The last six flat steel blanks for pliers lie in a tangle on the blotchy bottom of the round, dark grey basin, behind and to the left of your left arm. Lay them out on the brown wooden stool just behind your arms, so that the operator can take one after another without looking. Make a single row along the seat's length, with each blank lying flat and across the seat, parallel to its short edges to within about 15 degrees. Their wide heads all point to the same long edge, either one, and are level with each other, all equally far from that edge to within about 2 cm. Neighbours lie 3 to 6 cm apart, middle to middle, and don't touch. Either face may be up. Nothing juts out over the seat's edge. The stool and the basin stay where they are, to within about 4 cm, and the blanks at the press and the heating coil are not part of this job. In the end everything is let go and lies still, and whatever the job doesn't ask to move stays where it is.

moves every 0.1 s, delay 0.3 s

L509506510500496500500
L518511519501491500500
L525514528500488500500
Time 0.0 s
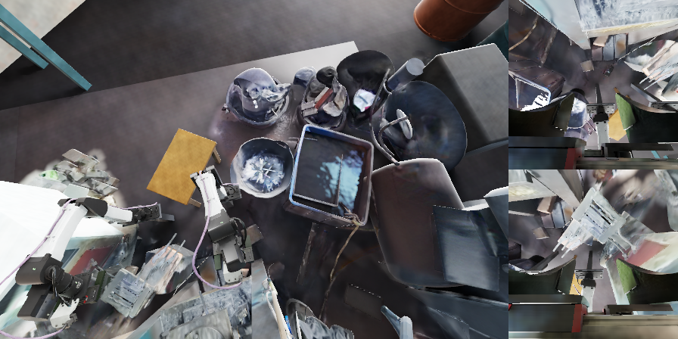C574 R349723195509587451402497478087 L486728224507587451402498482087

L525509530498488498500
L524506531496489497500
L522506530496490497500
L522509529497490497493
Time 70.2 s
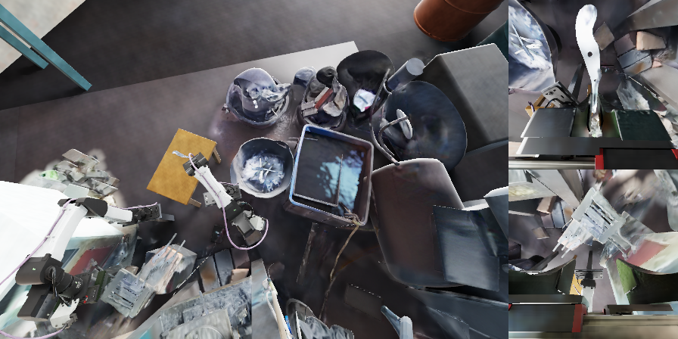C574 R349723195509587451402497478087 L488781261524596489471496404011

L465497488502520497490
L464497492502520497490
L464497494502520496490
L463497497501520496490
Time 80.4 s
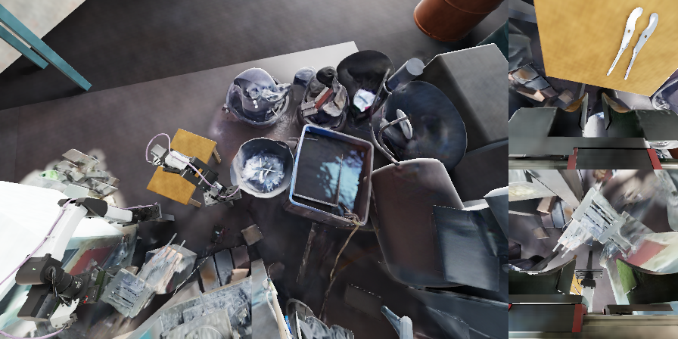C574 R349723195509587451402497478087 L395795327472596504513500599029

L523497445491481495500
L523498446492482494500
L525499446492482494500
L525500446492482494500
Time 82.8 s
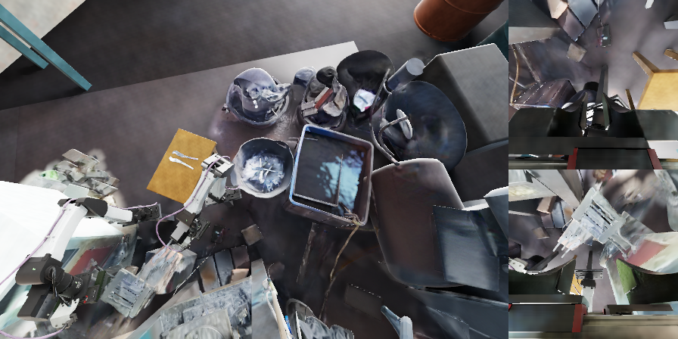C574 R349723195509587451402497478087 L443784249503597474413515546029

L552507505505489493500
L551507508505489493500
L550508514505489494500
L549508518506489494500
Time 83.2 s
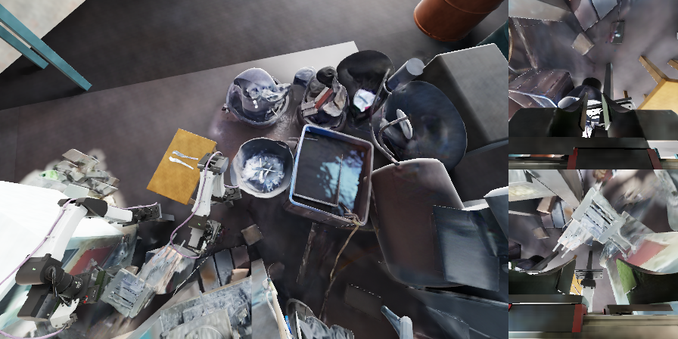C574 R349723195509587451402497478087 L458784246510597477406517529029

L547507520506489495500
L544506524506490495500
L543507528506489496500
L541507531506489496500
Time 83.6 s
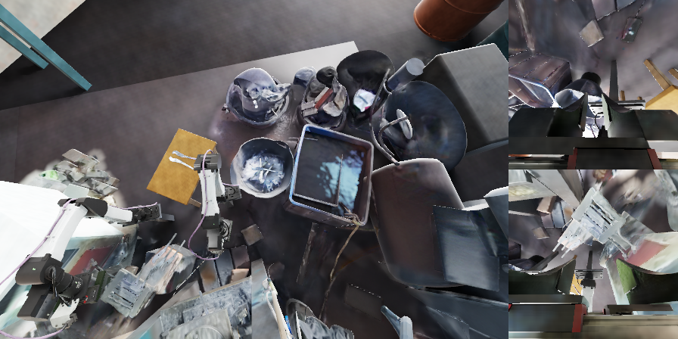C574 R349723195509587451402497478087 L476784250518597482402519509029

L537507535507489497500
L534507537507489498500
L532507539507489498500
L528508542507489499500
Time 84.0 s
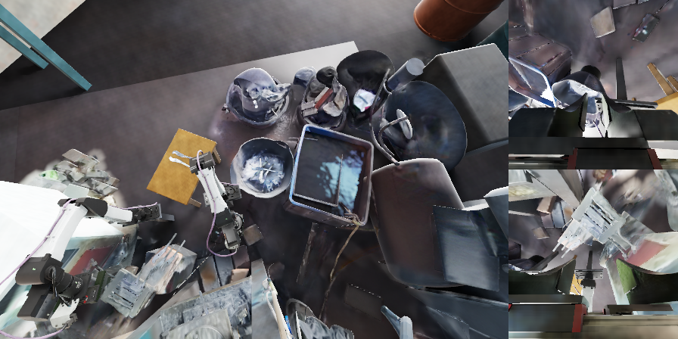C574 R349723195509587451402497478087 L488784257522597487402521493029

L524509544507490500500
L521509544507490500500
L519509544506490501500
L518509544506490501500
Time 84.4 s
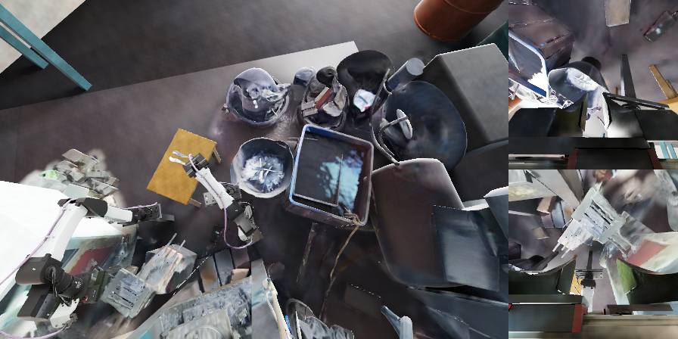C574 R349723195509587451402497478087 L499784271525597496407523473029

L517510545506489501500
L516512544506490502500
L516513544506490502500
L518515544505490502500
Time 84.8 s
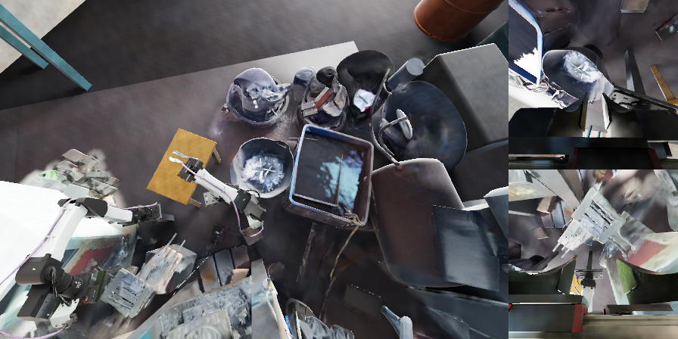C574 R349723195509587451402497478087 L504784284524597503412523458029

L518516544505489502500
L519516544504489502500
L520516543504489502500
L522516543504489501500
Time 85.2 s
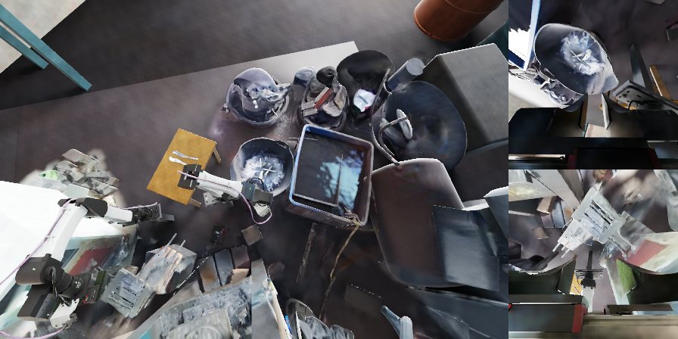C574 R349723195509587451402497478087 L508786299520597511421523443029

L526514543504489499500
L527514545505488498500
L526516546505487499500
L524519546505487500500
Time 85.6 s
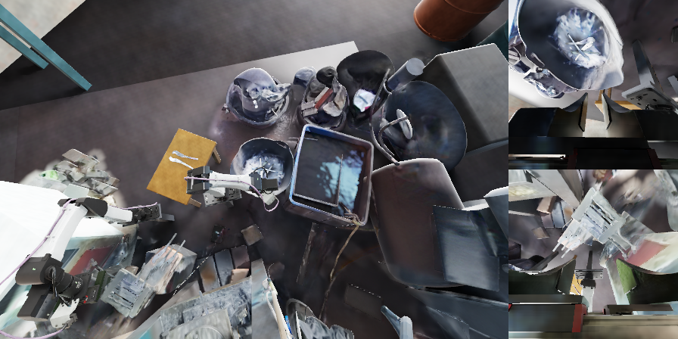C574 R349723195509587451402497478087 L510791313512598515431520431029

L522521547505487500500
L520523547505486501500
L519525547506485501500
L518528546506485502500
